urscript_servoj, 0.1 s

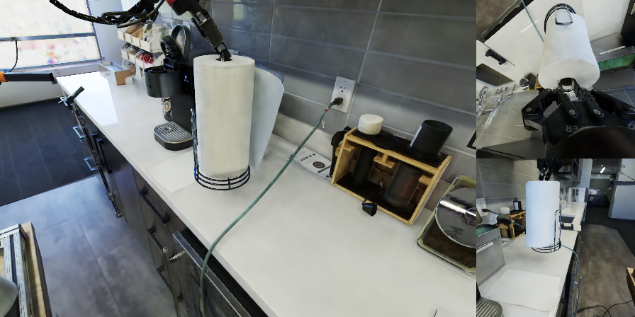R joints 3 -14 -3 -115 -20 133 32, 617 -51 432, 51 -24 -82, 40 92 -2, 32. Camera 263 -571 547, 52 66 -54, 80 -60 2
servoj([0.0511, -0.2400, -0.0557, -2.0050, -0.3464, 2.3129, 0.5500])
rq_move(161)

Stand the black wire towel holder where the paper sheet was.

servoj([0.0606, -0.2671, -0.0691, -1.9609, -0.3051, 2.2641, 0.4861])
rq_move(255)
